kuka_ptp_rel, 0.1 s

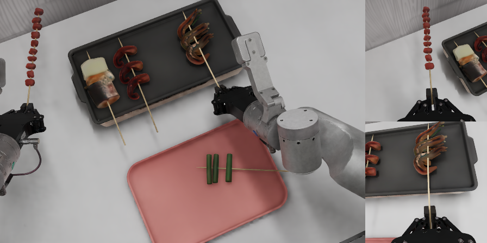R joints 3 20 -38 -112 59 37 -54, 432 -73 84, 70 13 -70, 5 -99 -13, 3. L joints -15 56 25 -102 -60 45 5, 509 277 148, 67 -25 -70, -35 -94 0, 3. Camera 153 123 913, 29 -12 -95, -38 -93 0

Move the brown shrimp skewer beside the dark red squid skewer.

R: PTP_REL {A1 0.49, A2 -1.70, A3 -1.11, A4 0.97, A5 -0.75, A6 -0.22, A7 -1.04}
R: GRIP(0.0)
L: GRIP(0.0)
